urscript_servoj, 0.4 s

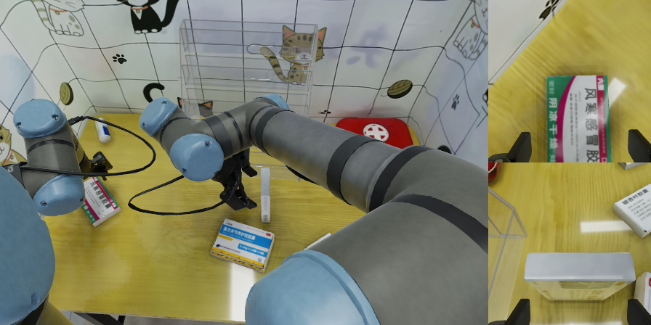R joints 122 -57 84 -98 -120 127, 506 7 88, 0 -60 -80, -100 0 0, 87. L joints -64 -101 -124 -32 95 -17, 516 430 67, 19 18 -96, 68 -73 0, 88. Camera 76 6 755, 61 3 -79, 4 -100 -1
servoj([2.1274, -0.9868, 1.4705, -1.7085, -2.0958, 2.2109]) # right
rq_move(2) # right
servoj([-1.1235, -1.7643, -2.1618, -0.5614, 1.6553, -0.2985]) # left
rq_move(0) # left

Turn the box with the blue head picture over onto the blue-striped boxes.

servoj([2.1086, -0.9743, 1.5292, -1.7786, -2.1147, 2.1960]) # right
rq_move(1) # right
rq_move(1) # left
